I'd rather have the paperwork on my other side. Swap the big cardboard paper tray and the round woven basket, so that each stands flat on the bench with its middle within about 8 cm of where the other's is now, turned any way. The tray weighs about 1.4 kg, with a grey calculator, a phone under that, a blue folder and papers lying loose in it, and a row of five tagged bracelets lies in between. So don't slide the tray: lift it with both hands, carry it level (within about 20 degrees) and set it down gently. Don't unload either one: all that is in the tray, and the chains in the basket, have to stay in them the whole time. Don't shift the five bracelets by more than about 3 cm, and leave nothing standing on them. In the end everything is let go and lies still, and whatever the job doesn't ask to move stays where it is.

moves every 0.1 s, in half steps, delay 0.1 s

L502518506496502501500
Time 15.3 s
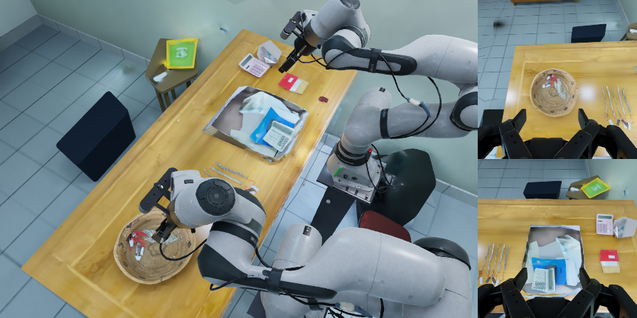C556 R540708495459587526550498586089e663661406 L448707336456586526552501586089e590662279

L503536515489504502500
L506572530478506503493
L505600543467510505493
L506632556457512507489
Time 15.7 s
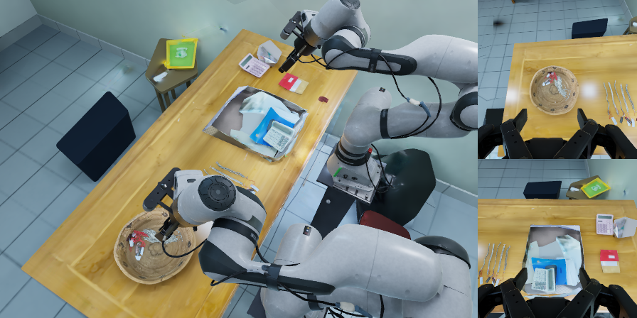C556 R540708495459587526550498586089e663661406 L450715339457588520554508583082e589660282

L508652565452512508494
L508664572451514509489
L508670577451514509494
L510672580451516506489
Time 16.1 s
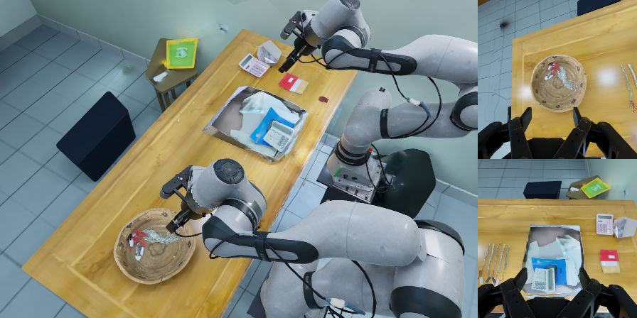C556 R540708495459587526550498586089e663661406 L452738347453588500559531574069e583652292

L508672579450514505494
L506674580452514504487
L506676588453514502493
L507664592460514498489e328472693
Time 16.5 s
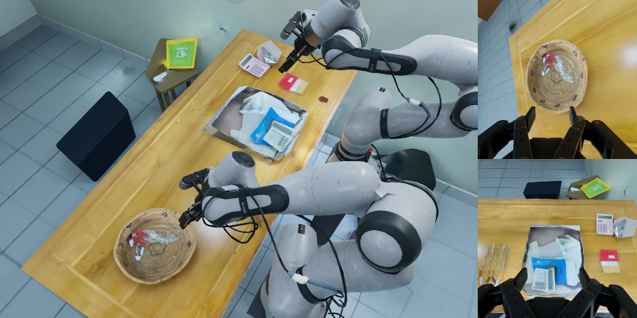C556 R540708495459587526550498586089e663661406 L454762354448582478561554557056e569643314

L508656594464512497495e337498680
L506630588473510499495e367514650
L505608579478508500500e404528630
L504576560484506501500e437526593
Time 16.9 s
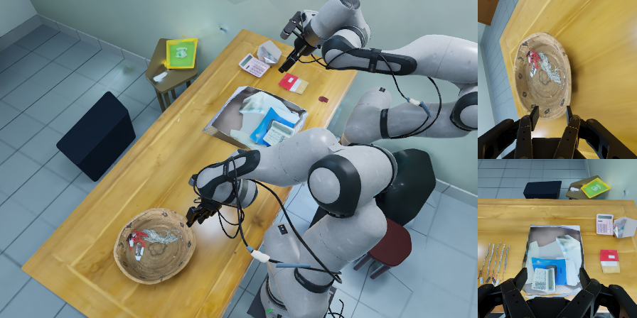C556 R540708495459587526550498586089e663661406 L455780363447579468565561545051e554642335

L501544540489502502500e464522561
L496518522493500504500
L491500511496500505500
L489494505496498505500
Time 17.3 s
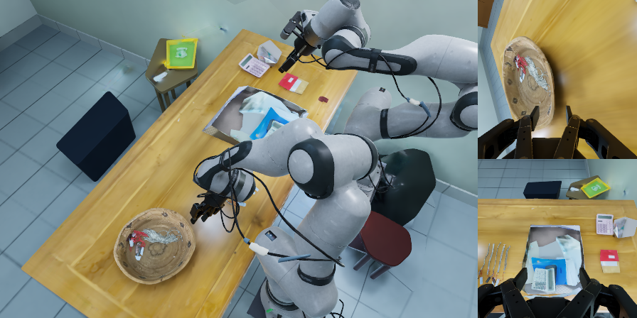C556 R540708495459587526550498586089e663661406 L456787367448578467567562541050e548644343

L491494504496498505500
L491494504496498505500
L493496504
L494496502
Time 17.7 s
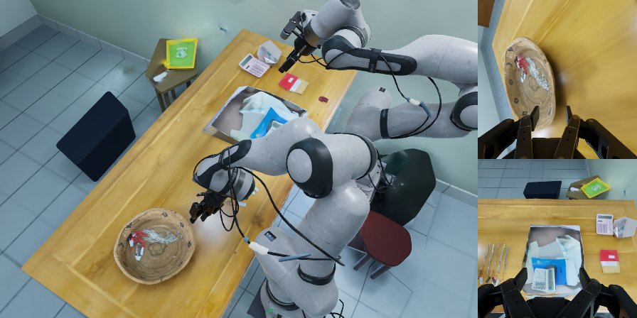C556 R540708495459587526550498586089e663661406 L455786368447577465566563541050e548645344

L497498499
hold
hold
hold
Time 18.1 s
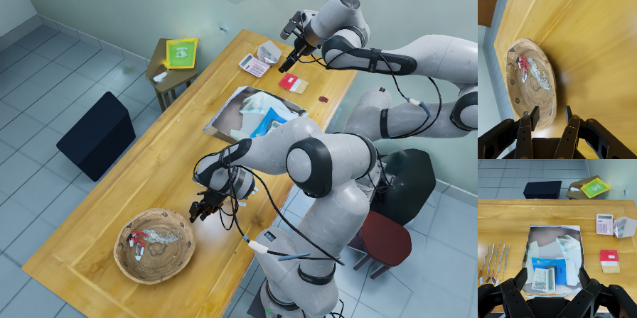C556 R540708495459587526550498586089e663661406 L455786368446577465565564541050e547645345

L490516492
L482532488
L469550482501498502500
L458562480
L453564481
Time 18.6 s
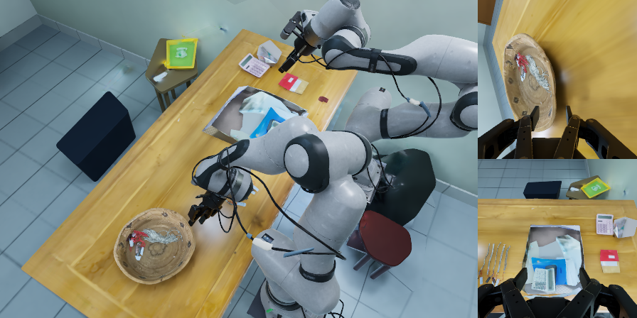C556 R540708495459587526550498586089e663661406 L453791365447576463565564541050e546649350

L453560481
L459550489
L465542495
L476530504506502501500
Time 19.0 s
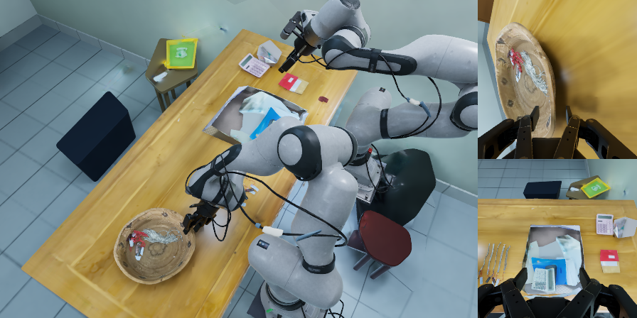C556 R540708495459587526550498586089e663661406 L447799360447576462564565541050e544655359

L483518511506502501500
L490510514506502501460
L494506516507502500460
L496506515507502500460
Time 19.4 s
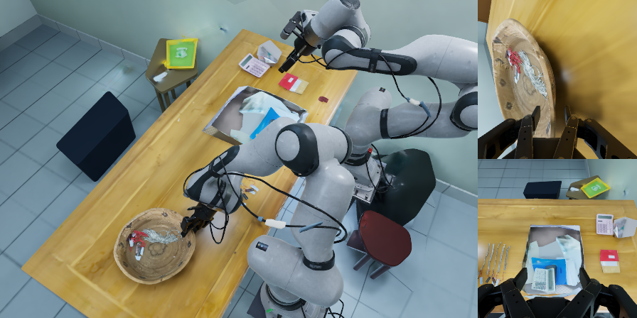C556 R540708495459587526550498586089e663661406 L445801359446575462564566539037e543658363

L496506515509502499463
L497504509507500500472
L496502508506500501481
L497502507506500501491
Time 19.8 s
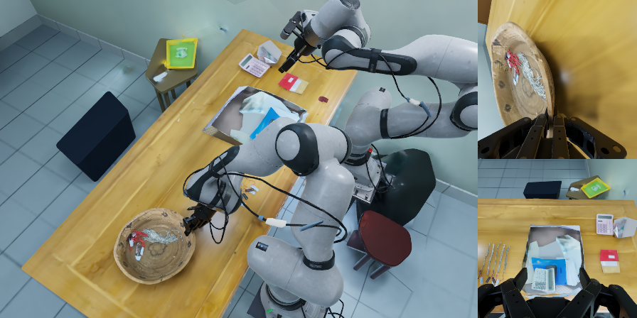C556 R540708495459587526550498586089e663661406 L445801360446576463564565540007e543659363

L500502507504500499493
L500478507504500499493
L500456507504502499493
L500436507
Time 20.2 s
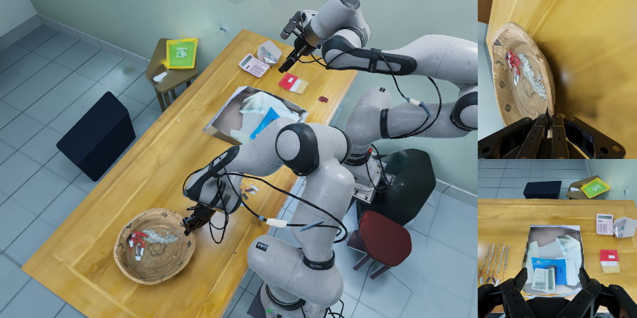C556 R540708495459587526550498586089e663661406 L444800361446576464563565541007e544658362

L507420503
L512436497
L518458488496500493493
L518478483494500492493
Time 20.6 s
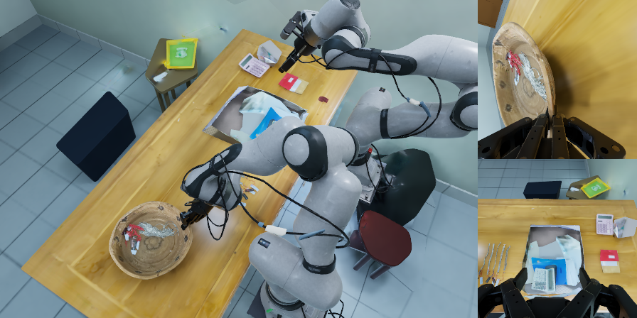C556 R540708495459587526550498586089e663661406 L443792363444576467563565544007e546654357

L514484481494500494493
L508486483492502496493e500482478
L507484486491502497493
L507488488493502497493
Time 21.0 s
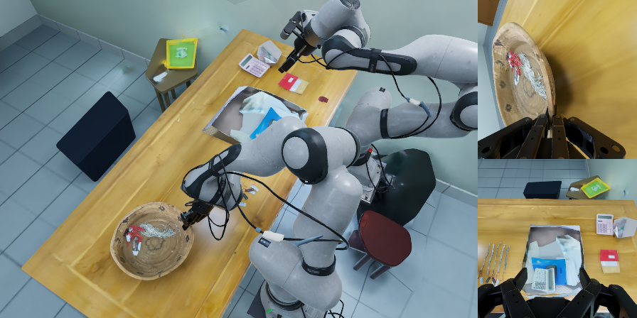C556 R540708495459587526550498586089e663661406 L444791362446577466564564543007e546652355

L506492494
L503496498
hold
hold
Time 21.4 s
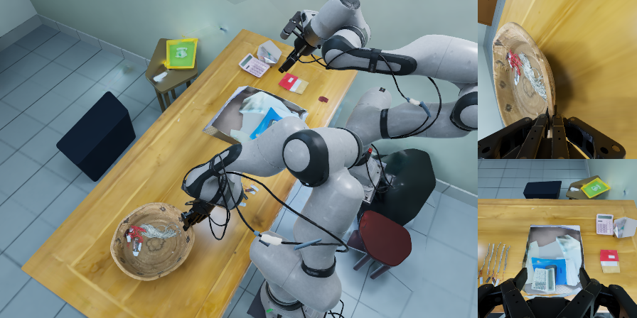C556 R540708495459587526550498586089e663661406 L445790361447577465565564542007e546650353

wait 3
L497496517
L495490532
L493482568500504500493
L492476602
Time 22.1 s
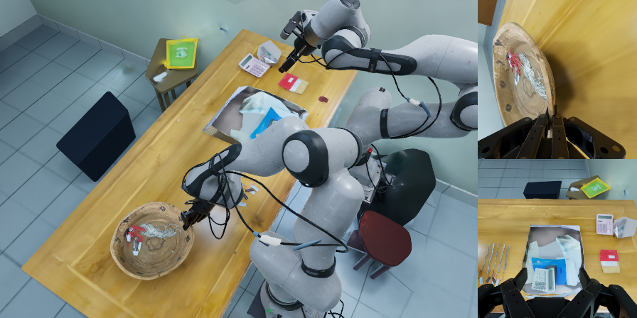C556 R540708495459587526550498586089e663661406 L444789363446576465565565541007e545650353

L493476640500506500493
L490478664502506499493
L486488676502506499493
L481498679502506499493e489552566
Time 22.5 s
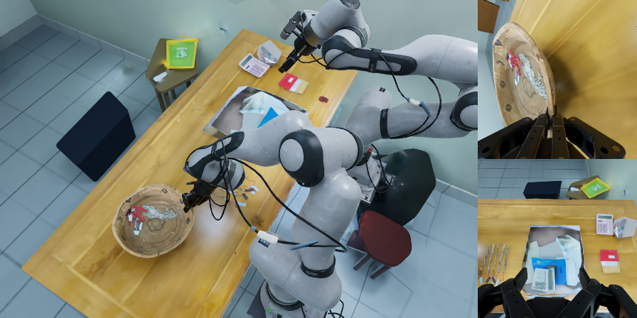C556 R540708495459587526550498586089e663661406 L445785385444576468566564538007e544651354

L475504681500506500493e492568578
L471512679498506501493
L468516681497508502493
L469520683497508502493
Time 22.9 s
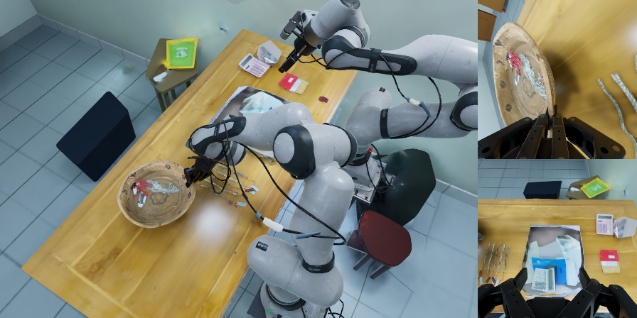C556 R540708495459587526550498586089e663661406 L444783410444578471569563536007e542657361

L466522687497508502493
L468522688497506502493e475620592
L467522691498506501493e468630589
L466522694498506501493
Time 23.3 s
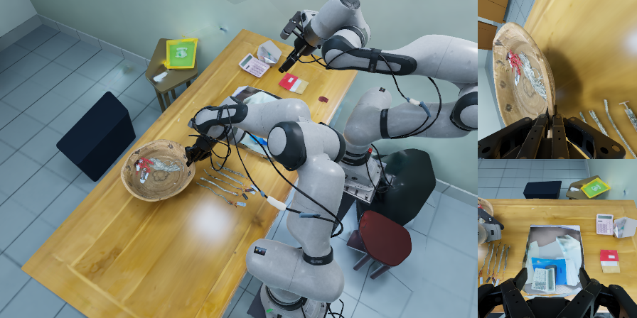C556 R540708495459587526550498586089e663661406 L442784435442577473570564533007e540670372

L469540683498508501493
L468556671500506500493
L469576629
L470590595
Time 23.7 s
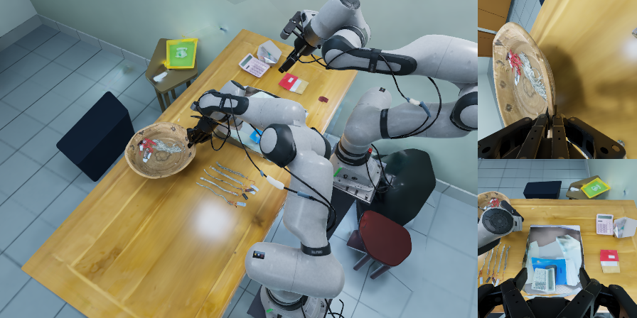C556 R540708495459587526550498586089e663661406 L441787458440576474570565529007e535686380

L473584559
L478570539
L482552527
L486540522
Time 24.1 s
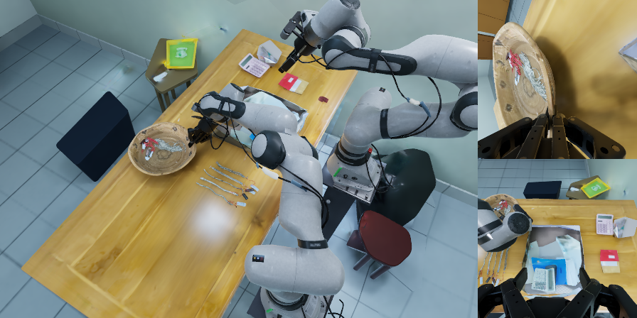C556 R540708495459587526550498586089e663661406 L439799464439575474570566527007e531698384

L488526518505496497493e480536506
L488516515505496497493e483528504
L487510513505496497493
L486510512505498497493
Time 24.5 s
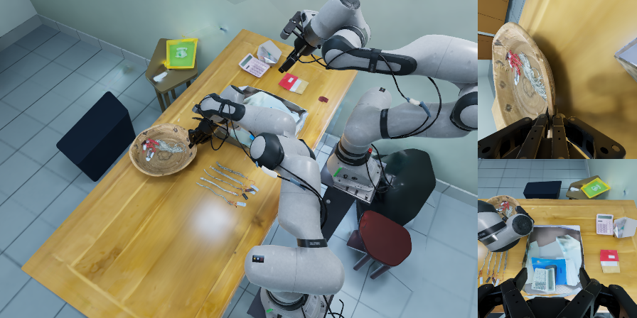C556 R540708495459587526550498586089e663661406 L439801465440575474570566528007e530701385

L485510510
L487510509
L487510509
L488510508
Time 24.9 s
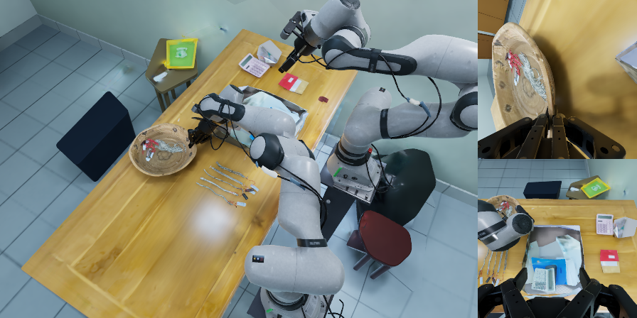C556 R540708495459587526550498586089e663661406 L438801465440576474570565529007e530702385

L492510506
L497510502
L500510500
L502508499
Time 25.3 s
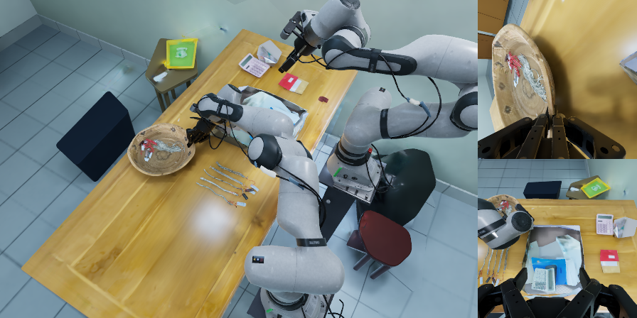C556 R540708495459587526550498586089e663661406 L437801466440576475570565530007e529703385

L503508498
L503508498
L503508498
L503508498
L503508498
L503508498
L503508498
R503512505499500498500 L502504499499500498540
R507524510499500496500 L501498502499500498540
R512548521496500491494 L501496502499500498540
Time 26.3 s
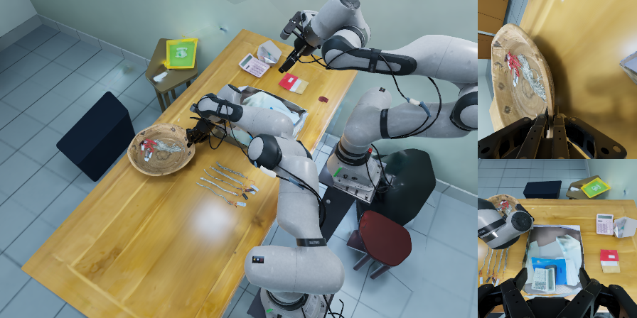C556 R540709495459588526550498586089e662660406 L437802465441577474571564530018e528703385

R518566534497500488494 L499484506501500502531
R525592551496502483490 L509464513501500502523
R530608562497500481495 L519452518501502502514
R532624570494500477489 L542432523505496497500
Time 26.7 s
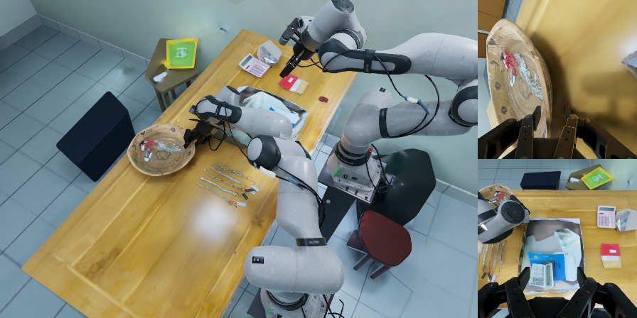C556 R543721498466591523551498586077e658656408 L437803466442577475571564530050e528703385

R534630571495500475494 L560410525509490492500
R533632574495500475489 L571376520517476482500
R533634574494500473494 L578348508522464471500
R533634574494500473488 L602360494527456465500
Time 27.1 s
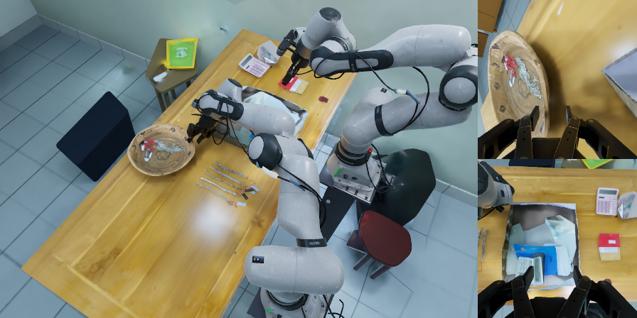C556 R548739506477595520551495586067e647646415 L444794471449583478573556539050e529697384

R534636576494500473492 L625384486531450460500
R534634579494500473488 L652432475531448457494e542378455
R533634581494498473494 L668470467529448457494e552386453
R534630583494498473490 L675492459528450459495
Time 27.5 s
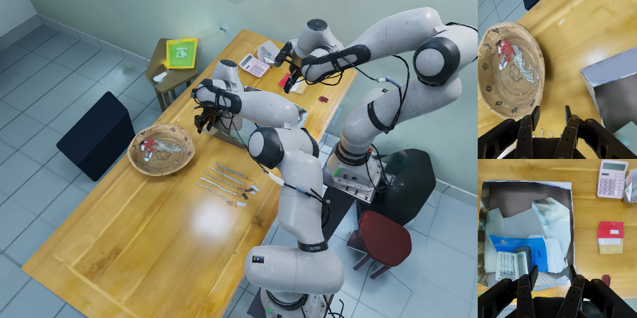C556 R553759513489598515552493585053e630637428 L461783474473595486572530563044e531684380

R533630584494498473494 L673500460529450461500
R530616576495498475492 L658500463527454465500
R526604571497498478500 L643494462525458466500
R520580561498498482500 L614486465518466473500
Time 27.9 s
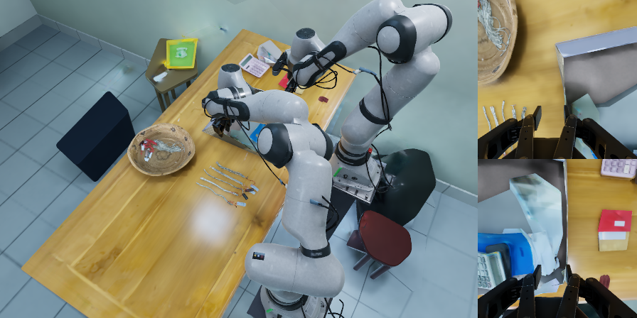C556 R557776521501599511551490585044e611634443 L483787473493600497560506580043e536675376

R516560552498498487500 L592482465514474478500e533434456
R509534542500498493500 L564478469508482487500e529450464
R504516531 L543478474504488495500
R501504523 L525476476500494500500
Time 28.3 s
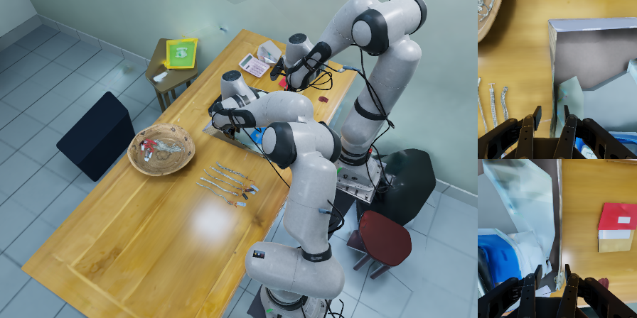C556 R559784525507599509550489586044e601635452 L492788471503600504552496585043e539670372

R500498517 L517476479
R500496514 L515476483
R500496514 L515476483
R501496512 L516478484
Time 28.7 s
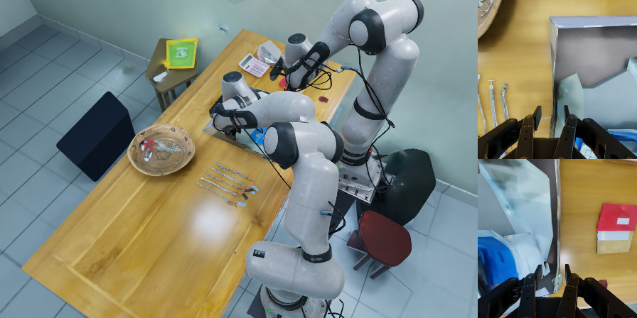C556 R559784527507599510550488586044e600635453 L493787470502600504551495586043e540668371

R503498508 L511484488
L505492489
L498500494
L493504497
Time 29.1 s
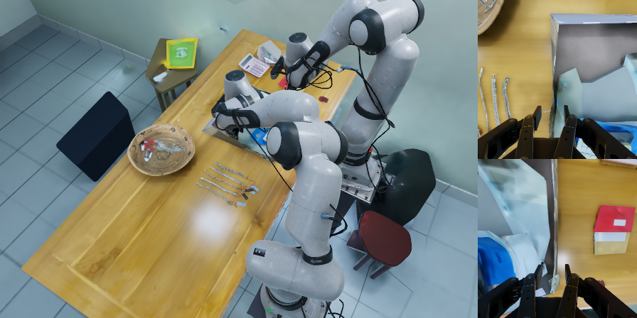C556 R560784528506599510550488586044e600635453 L495784469503600504550495587043e541666369

L493504500
L495502503
L496502505
L496502505
